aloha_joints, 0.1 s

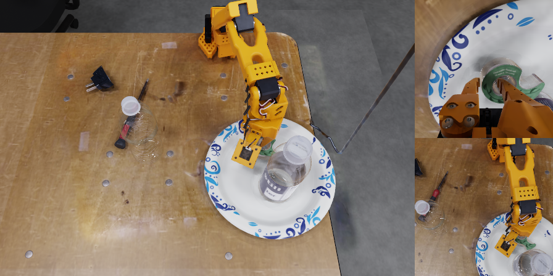R joints -14 38 -31 77 -129, 260 60 29, 10 3 -99, 47 88 7, 20. Camera 545 -36 601, -45 0 -89, 0 100 0
[-0.248, 0.661, -0.537, 1.341, -2.260, 0.17]

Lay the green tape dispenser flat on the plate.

[-0.252, 0.643, -0.494, 1.308, -2.256, 0.00]
